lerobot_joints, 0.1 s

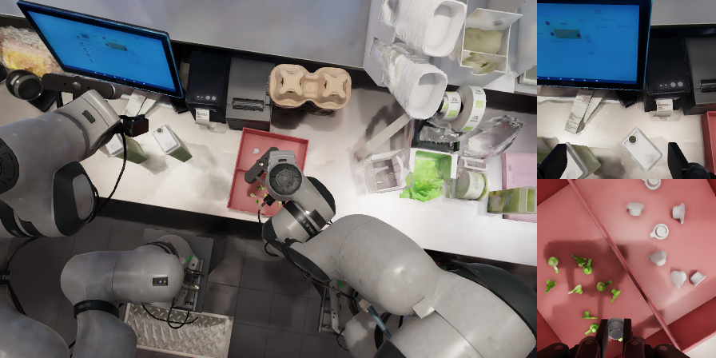R joints 35 2 12 -157 -6 159 -3, 270 -13 76, 3 -1 -100, 82 -57 3, 17. L joints 8 -63 3 -162 -1 126 11, 348 366 395, 46 2 -89, 0 -100 -3, 89. Camera 183 15 1104, 11 2 -99, 16 -99 0
{"right_j1.pos": 35.0, "right_j2.pos": 1.5, "right_j3.pos": 12.1, "right_j4.pos": -157.1, "right_j5.pos": -5.6, "right_j6.pos": 159.0, "right_j7.pos": -3.2, "right_grip.pos": 19, "left_j1.pos": 8.3, "left_j2.pos": -62.9, "left_j3.pos": 3.2, "left_j4.pos": -162.1, "left_j5.pos": -0.8, "left_j6.pos": 126.4, "left_j7.pos": 11.0, "left_grip.pos": 100}

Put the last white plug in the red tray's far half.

{"right_j1.pos": 33.7, "right_j2.pos": 1.3, "right_j3.pos": 11.6, "right_j4.pos": -155.2, "right_j5.pos": -3.3, "right_j6.pos": 157.8, "right_j7.pos": -21.1, "right_grip.pos": 0, "left_j1.pos": 8.3, "left_j2.pos": -62.9, "left_j3.pos": 3.2, "left_j4.pos": -162.1, "left_j5.pos": -0.8, "left_j6.pos": 126.4, "left_j7.pos": 11.0, "left_grip.pos": 100}
